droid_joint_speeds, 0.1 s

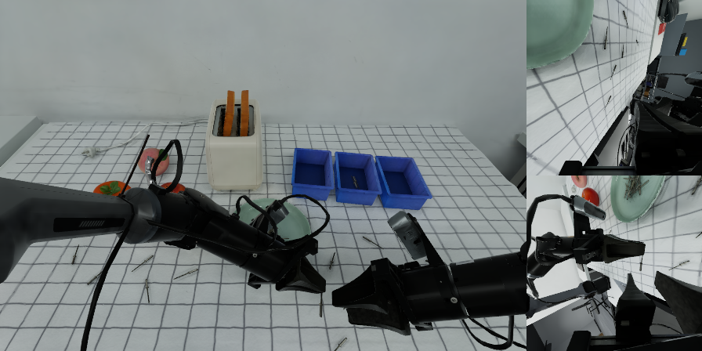R joints 14 71 -26 71 49 -22, 179 -88 134, 14 77 -62, -12 -61 -79, 37. L joints -34 106 -55 -81 51 35, 224 -56 103, -16 -82 -55, -7 -54 84, 1. Camera 18 37 513, 74 -2 -67, -2 -100 2

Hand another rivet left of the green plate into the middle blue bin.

[0.01, -0.02, 0.02, 0.01, -0.02, 0.00, 0.62, 0.01, 0.02, -0.01, 0.00, 0.01, 0.01, 1.00]
